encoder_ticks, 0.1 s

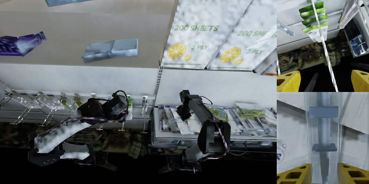R joints 2 92 69 -65 6 67, 283 -317 115, 3 -10 -99, -91 -41 2, 29. L joints -58 75 91 -79 -22 -37, 199 112 306, 54 -14 -83, -27 -96 -1, 59. Camera -99 -8 882, 62 2 -79, 5 -100 1
2067,3093,2828,1306,2112,2812,29,1390,2905,3083,1145,1795,1628,59

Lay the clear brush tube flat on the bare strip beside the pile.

2087,3080,2878,1249,2116,2758,0,1390,2905,3083,1145,1795,1628,60
